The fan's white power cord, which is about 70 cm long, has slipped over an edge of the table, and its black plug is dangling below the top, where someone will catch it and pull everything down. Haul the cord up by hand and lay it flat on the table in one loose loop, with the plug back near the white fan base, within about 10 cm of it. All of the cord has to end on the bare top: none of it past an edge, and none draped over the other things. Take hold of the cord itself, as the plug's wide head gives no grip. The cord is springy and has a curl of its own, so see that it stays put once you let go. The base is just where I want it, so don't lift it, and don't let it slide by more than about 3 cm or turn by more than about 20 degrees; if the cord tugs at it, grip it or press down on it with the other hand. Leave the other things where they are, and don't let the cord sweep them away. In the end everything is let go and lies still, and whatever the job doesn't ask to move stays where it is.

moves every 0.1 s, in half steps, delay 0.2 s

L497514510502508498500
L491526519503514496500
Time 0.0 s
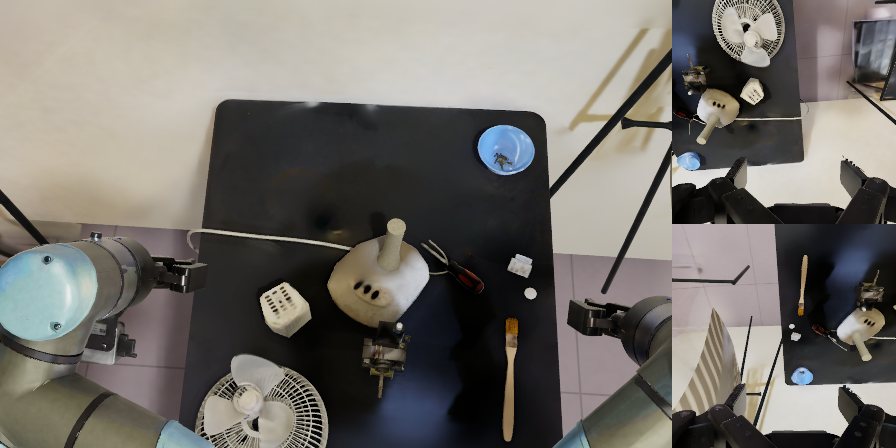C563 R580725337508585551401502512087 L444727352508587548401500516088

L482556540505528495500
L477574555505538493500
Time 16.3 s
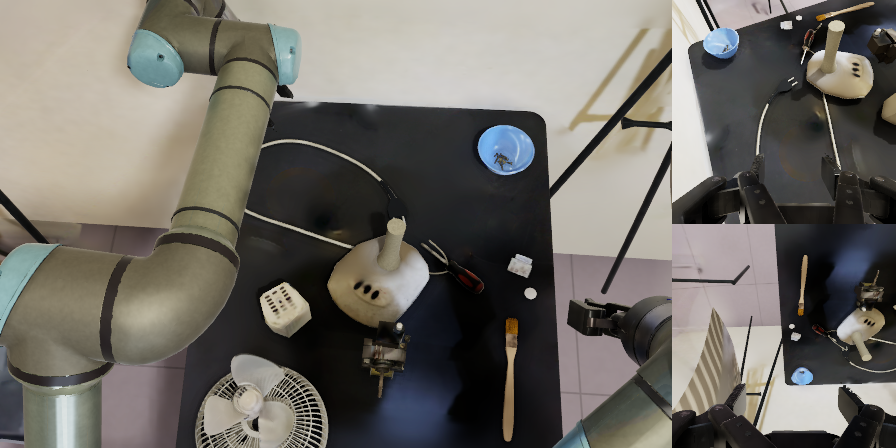C563 R580725337508585551401502512087 L474785445544589486458507410057

hold
hold
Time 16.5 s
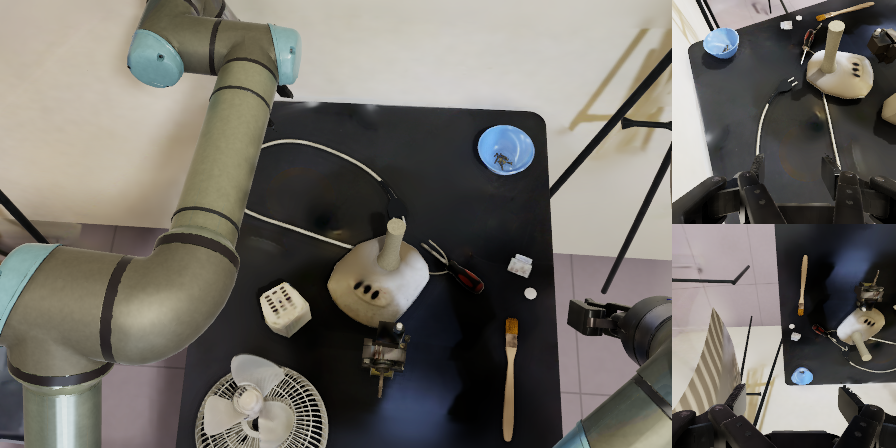C563 R580725337508585551401502512087 L474785445544589486458507410057

hold
hold
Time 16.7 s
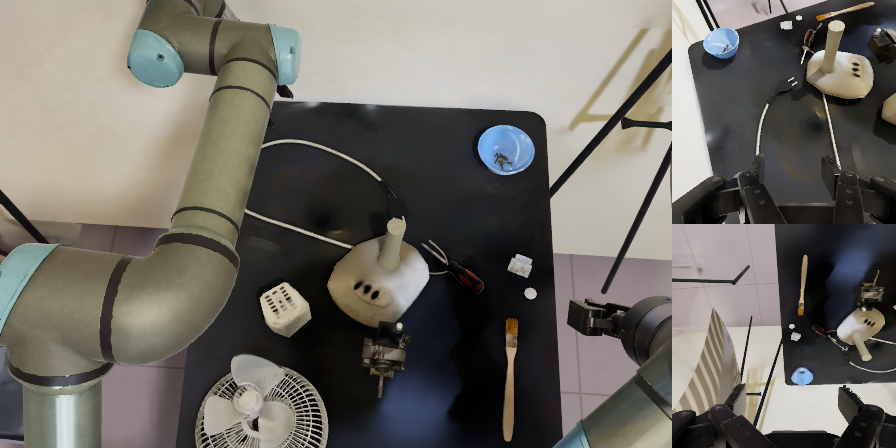C563 R580725337508585551401502512087 L474785445544589486458507410057

done
